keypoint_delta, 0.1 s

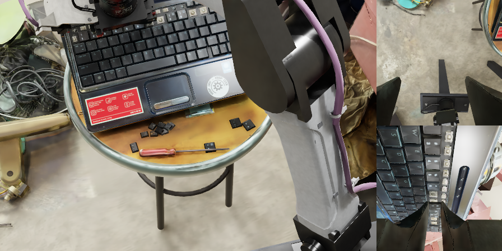R -73 594 548, -8 92 38, -26 -38 88, 15. L -359 396 323, -12 88 46, 97 0 26, 87. Camera 713, 0 87 50, 100 0 0

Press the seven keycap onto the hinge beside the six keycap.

R498510502502499501505506489 L500500500500500500500500500
